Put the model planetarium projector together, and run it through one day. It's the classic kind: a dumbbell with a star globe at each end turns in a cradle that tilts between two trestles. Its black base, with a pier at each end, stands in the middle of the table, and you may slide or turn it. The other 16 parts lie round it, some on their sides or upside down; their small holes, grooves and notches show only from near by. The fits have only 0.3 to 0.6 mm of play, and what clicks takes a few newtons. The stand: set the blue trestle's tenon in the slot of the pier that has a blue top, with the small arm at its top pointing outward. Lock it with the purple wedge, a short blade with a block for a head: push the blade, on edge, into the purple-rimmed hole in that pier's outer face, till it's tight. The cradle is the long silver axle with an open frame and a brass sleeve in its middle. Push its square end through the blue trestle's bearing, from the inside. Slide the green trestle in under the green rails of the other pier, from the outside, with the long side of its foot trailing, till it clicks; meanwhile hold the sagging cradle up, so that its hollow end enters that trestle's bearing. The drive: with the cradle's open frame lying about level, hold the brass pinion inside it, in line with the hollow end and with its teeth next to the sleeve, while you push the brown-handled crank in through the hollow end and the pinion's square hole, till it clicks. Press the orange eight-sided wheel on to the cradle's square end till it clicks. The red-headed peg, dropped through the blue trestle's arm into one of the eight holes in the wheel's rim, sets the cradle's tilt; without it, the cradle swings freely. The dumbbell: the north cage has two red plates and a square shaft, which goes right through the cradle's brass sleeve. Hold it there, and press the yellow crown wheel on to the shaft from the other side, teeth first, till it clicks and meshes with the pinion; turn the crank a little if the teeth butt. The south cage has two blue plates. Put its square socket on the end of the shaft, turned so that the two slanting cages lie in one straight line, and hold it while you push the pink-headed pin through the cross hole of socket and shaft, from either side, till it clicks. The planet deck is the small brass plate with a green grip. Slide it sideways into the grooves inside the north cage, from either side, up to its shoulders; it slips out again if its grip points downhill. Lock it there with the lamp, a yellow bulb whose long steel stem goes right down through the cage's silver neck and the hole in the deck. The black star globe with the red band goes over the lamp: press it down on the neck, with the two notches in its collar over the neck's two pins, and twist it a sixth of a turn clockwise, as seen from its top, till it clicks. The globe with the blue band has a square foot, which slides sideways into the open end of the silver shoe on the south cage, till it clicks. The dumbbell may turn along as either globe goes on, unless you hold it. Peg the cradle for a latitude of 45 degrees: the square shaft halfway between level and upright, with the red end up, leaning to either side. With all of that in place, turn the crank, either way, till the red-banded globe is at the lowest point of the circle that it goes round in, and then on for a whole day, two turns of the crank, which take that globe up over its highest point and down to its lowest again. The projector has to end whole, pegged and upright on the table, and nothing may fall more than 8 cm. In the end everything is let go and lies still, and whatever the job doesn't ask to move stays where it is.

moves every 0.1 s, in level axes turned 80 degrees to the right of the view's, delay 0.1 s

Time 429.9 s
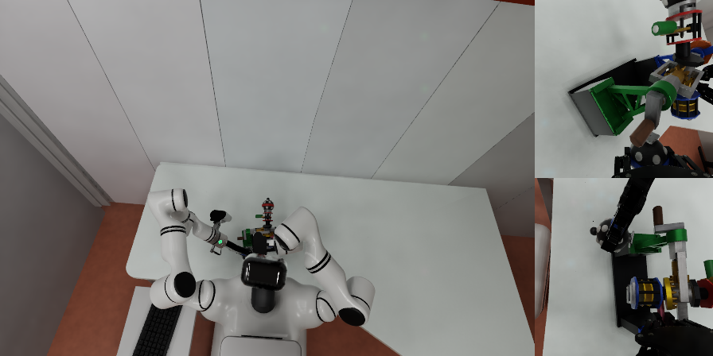C535 R509681544458591503410458511009e552553539 L521690514524571566544431557050e505577459

L506496512508496496490
L505495514509496495490
L505496513509496495490
L504497509506498497490
L504498507503499498490
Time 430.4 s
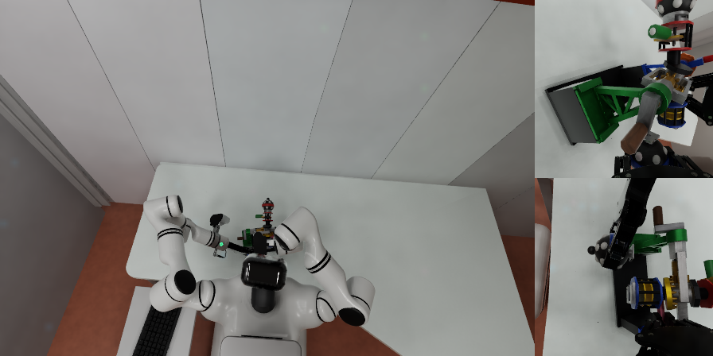C535 R509681544458591503410458511009e552553539 L523689519524560576536422551050e505585454

L503497509
L503497509
L504497509502500499490
L504497509
L502498506
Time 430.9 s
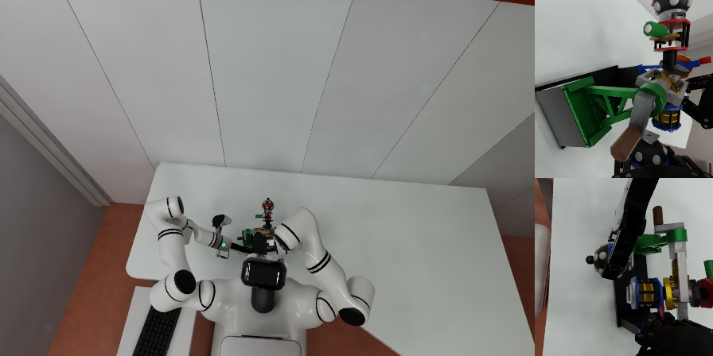C535 R509681544458591503410458511009e552553539 L524688523524558578534420549050e505586454

L501499503
L501499502
L501499501
L501499501
L501499502
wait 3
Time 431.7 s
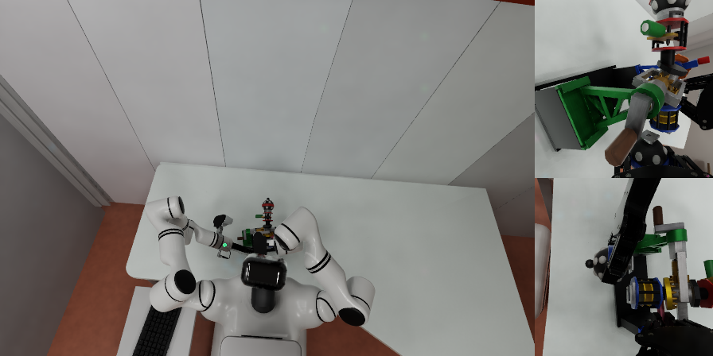C535 R509681544458591503410458511009e552553539 L524688524524558578534420549050e505586455

hold
L502499502
L503498504499500500490
L502498504
L499499503
L499500501
L500500502
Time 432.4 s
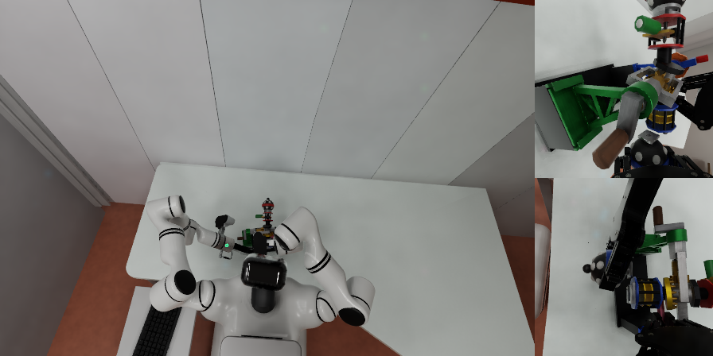C535 R509681544458591503410458511009e552553539 L525687525524558577534420550050e505585456

L500499502
L500499502
L499499503
L499499504
L500500503
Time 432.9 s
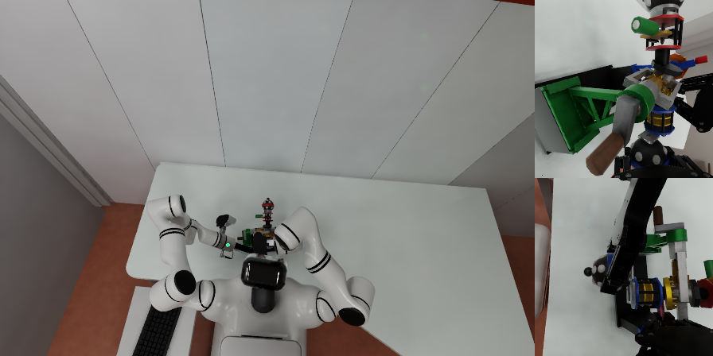C535 R509681544458591503410458511009e552553539 L525687527524558577534420549050e505585456

L500500502
L500500502
L500499503
L500499503
L500500503
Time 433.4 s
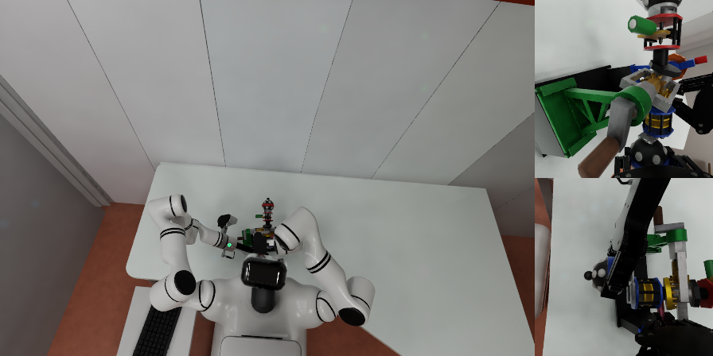C535 R509681544458591503410458511009e552553539 L525686528525559577534420550050e505585457

L501499505
L502499506
L501499504
L501500502
L501500502
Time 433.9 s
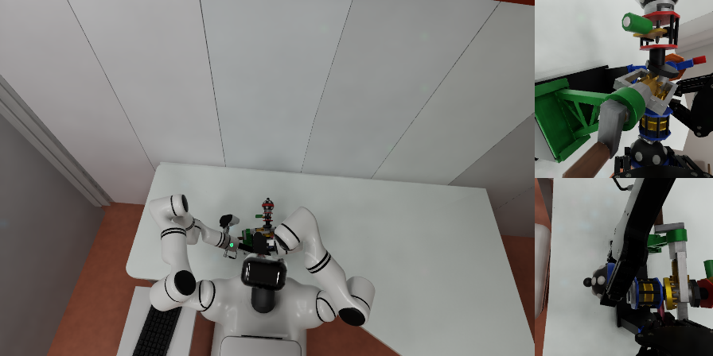C535 R509681544458591503410458511009e552553539 L526686530524558577534420550050e505585458

L501499502
L500499503
L501499503
L501499503
L501499504
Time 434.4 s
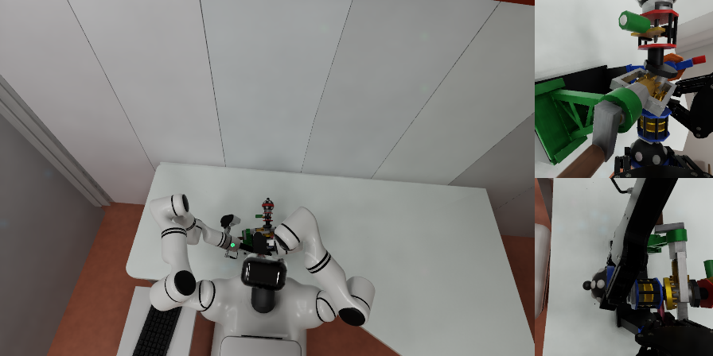C535 R509681544458591503410458511009e552553539 L526686531524559577534420550050e505585459

L501499506
L501499505
L501499503
L501499502
L501499503
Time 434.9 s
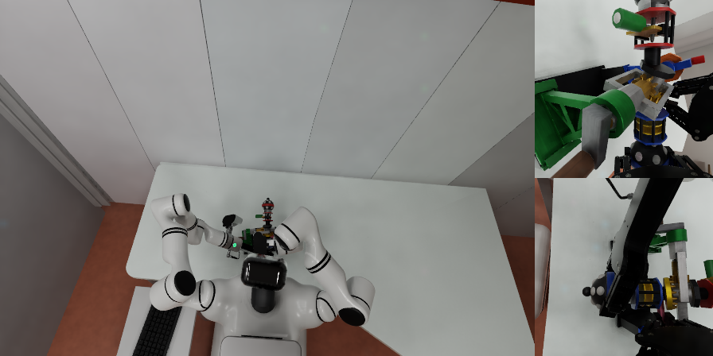C535 R509681544458591503410458511009e552553539 L527685533524558577534420550050e505584460

L500500503
L500499503
L501499502
L500500500
hold
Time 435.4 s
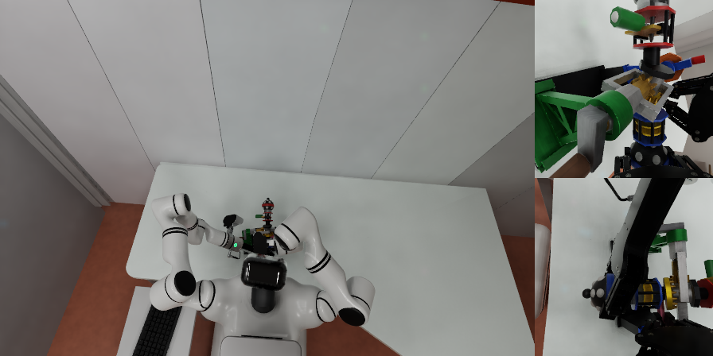C535 R509681544458591503410458511009e552553539 L527686533524559577534420550050e505584460

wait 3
L500500502500499500490
L500500503501498500490
L501499503
L501498504
L501498503
L501498502
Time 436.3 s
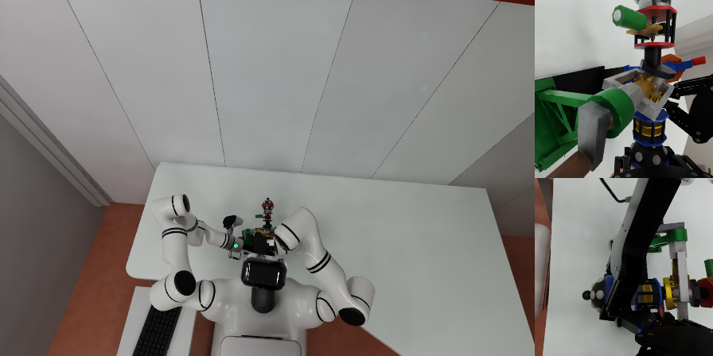C535 R509681544458591503410458511009e552553539 L527686534523558578533420550050e505585459

L501498502
L501498502
L500498502
L500498502
L501498502
L501498502
R500500500 L500499500
R500500503 L500499498
R500500502500500500514 L500499499501500500514
R500500502500501500509 L500500499500500500510
R501500502500501500506 L500501499500500500508
R502501503 L499501498
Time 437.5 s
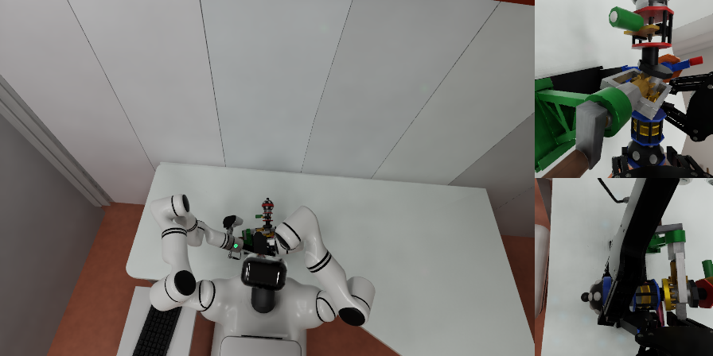C535 R508681544458591503410458511018e552552539 L527685534523557579533419549059e505585459

R502501503 L499501498
R502501503 L499502498
R505493503 L498497494
R508486502 L497491491
R505471505497500501500 L492481479501503505467
R505460509494500502500 L488472468503505510467
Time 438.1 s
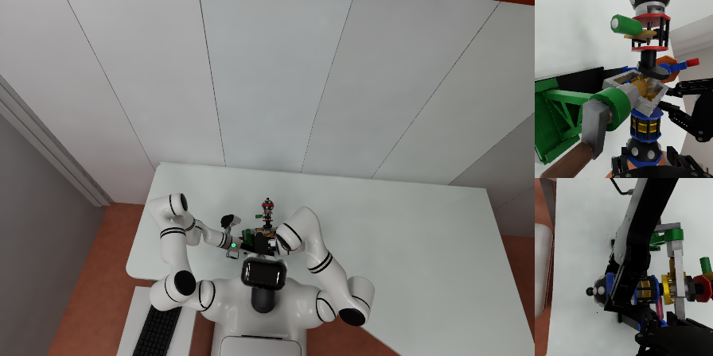C535 R512676546459591502410459512018e553547546 L526681529523558578536420548048e505581455

R484458512489501503500 L484470463505506513479
R467461513485500504500 L483471462505507514495
R472468523485502504500 L486478467504506513500
R485475529486502502500 L488483474504505511500e508486475
R491479529487502501500 L490486477503504509500e508490477
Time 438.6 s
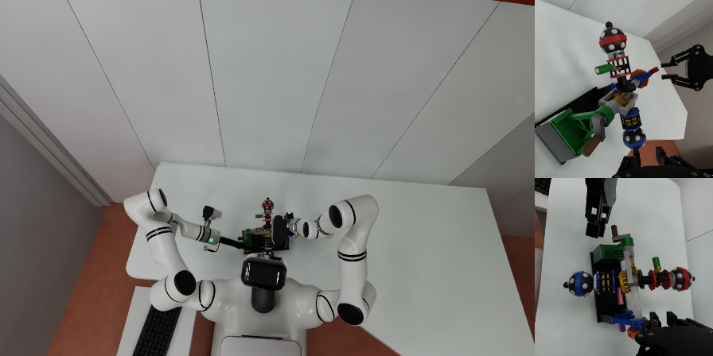C535 R503658554455587482411458519018e556536580 L519668512520556581559428536027e508569443

R498481531487502502500 L488487477503504511500
R507484533487502502500 L488487477504505512500
R511489534488503501500 L489490479503505510500
R515496533488502501500 L488492479503505511500
R521502534487502501500 L487492478504506513500
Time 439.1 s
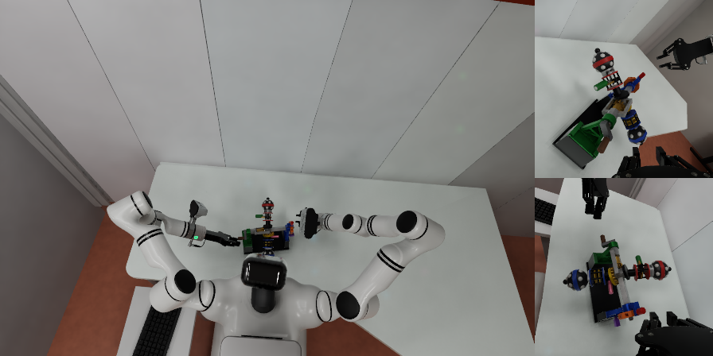C535 R505650566452579461412460527018e570542615 L513662501516554583576440524027e511566435

R519508532492504498500 L491495484502503509500
R512521530497504497500 L494498489502503508500
R504526524 L493498489503505510500
R506532523 L491499487502504510500
R505520512 L491501489503505512500
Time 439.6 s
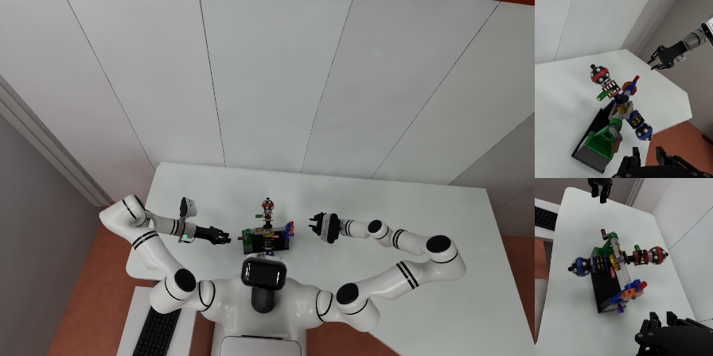C535 R509659579451576457413462532018e583554630 L509661494513553584587454515027e513567430

R504508503 L490504489504506515500
L492509493504506515500
L494512497503507515500
L497516503503507515500
L498518506503506515500e504522491
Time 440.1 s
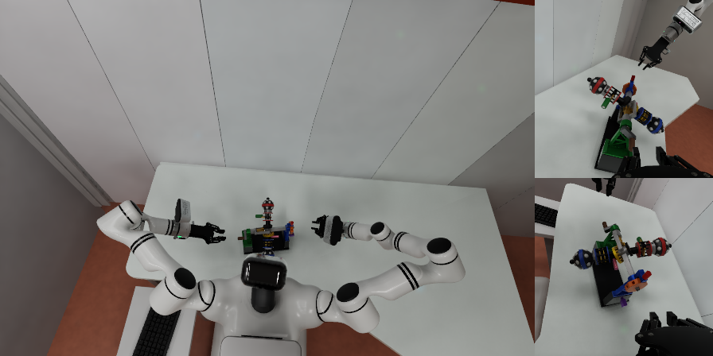C535 R510660580452576457413463533018e584558631 L504665492509550586598482501027e514573426

L499513504502503508500e504514492
L500511504501501504500
L500510507501502505500
L501510508501502504500
L500508506500501504500
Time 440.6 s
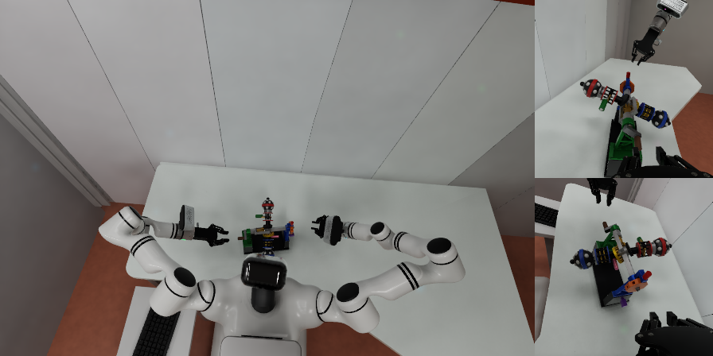C535 R510661580452576457413463533018e584558631 L504671495507549587600494495027e515580425

L500507505500500503500
L500506505501500502500
L501506505501501502500
L500506504500501503500
L500505504
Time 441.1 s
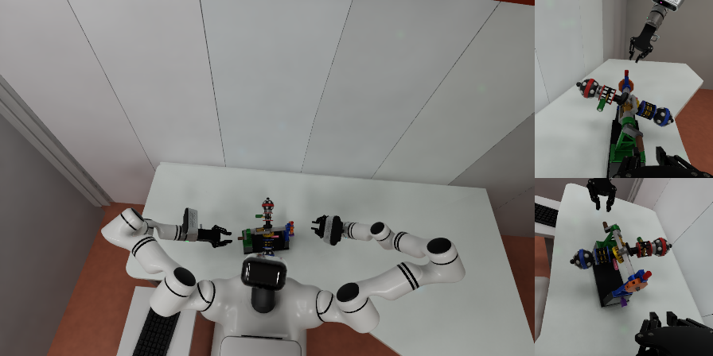C535 R510661580452576457413463533018e584558631 L505674497506549587600499494027e515583425

L500503503
hold
hold
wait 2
L499507508
L499512515500501501500
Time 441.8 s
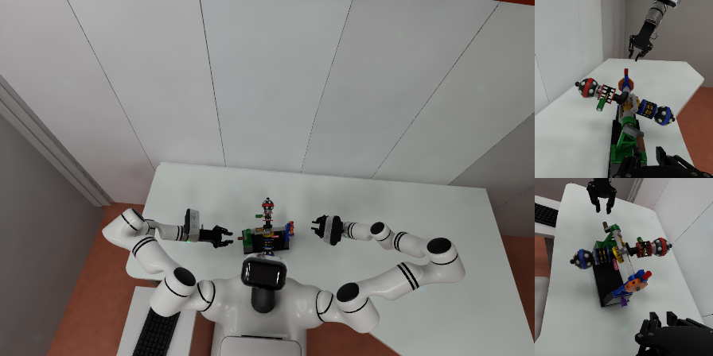C535 R510661580452576457413463533018e584558631 L504676499505549587600500494027e515584426

L500511516
L499508513
L500506511
L501505510
L500504508
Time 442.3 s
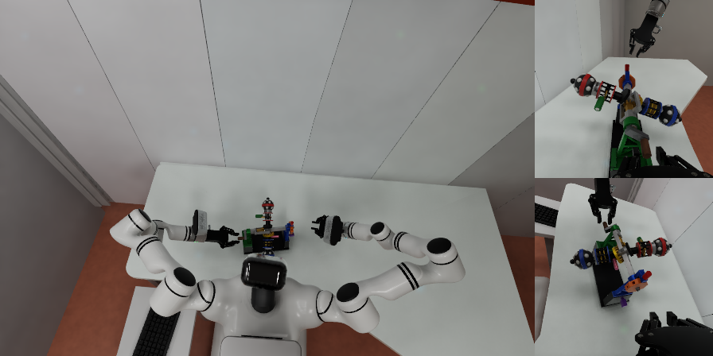C535 R510661580452576457413463533018e584558631 L504681505506549587600500493027e514589429

L500503507
L500502506
L500502507
L501503507
L501502505
